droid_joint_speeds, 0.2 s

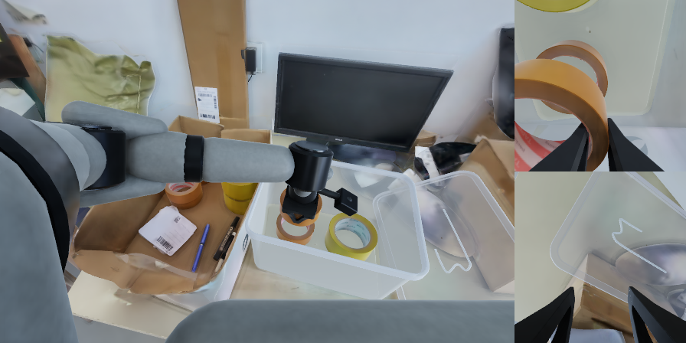R joints -91 109 -92 -115 -11 -30 -68, 266 -392 287, 0 0 -100, 89 46 0, 44. L joints -57 21 -81 -112 -14 67 -64, 400 -34 128, 2 0 -100, -96 27 -2, 15. Torso joints 640. Base. Camera 64 58 620, 70 0 -72, 0 -100 0

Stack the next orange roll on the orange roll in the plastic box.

[0.00, 0.00, 0.00, 0.00, 0.00, 0.00, 0.00, 0.50, 0.34, -0.11, -0.09, 0.34, -0.13, -0.15, 0.20, 1.00, 0.000, 0.000, 0.000, 0.00]
